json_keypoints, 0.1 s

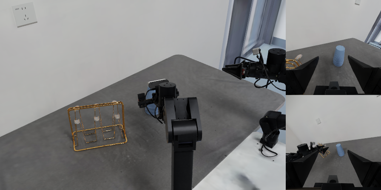R 218 -232 315, 92 39 -10, 34 -88 -34, 90. L 423 -17 201, 85 -46 -25, -46 -89 5, 90. Camera -265 710 859, 60 -58 -56, -70 -71 -1
{"right": {"points": [108.1, -278.9, 326.4, 199.3, -183.5, 333.3, 236.7, -280.5, 296.1]}, "left": {"points": [320.6, 38.2, 230.5, 397.5, -65.7, 203.4, 448.4, 32.1, 197.7]}}

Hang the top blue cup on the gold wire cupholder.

{"left": {"points": [341.3, 9.9, 219.3, 416.6, -94.6, 190.2, 469.4, 2.3, 188.3]}}
